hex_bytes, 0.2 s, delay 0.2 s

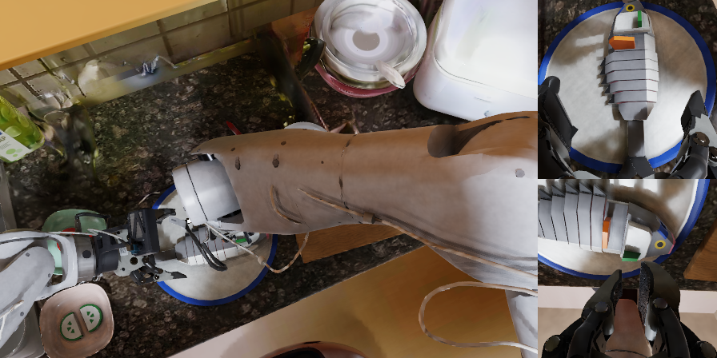R -55 717 149, 1 100 -3, 92 0 40, 16. L -163 731 129, 81 53 24, 22 11 -97, 103. Camera 812, 0 94 33, 100 0 0

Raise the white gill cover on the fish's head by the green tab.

7DF81D7F97EF8157C4DDD802803804800800800283
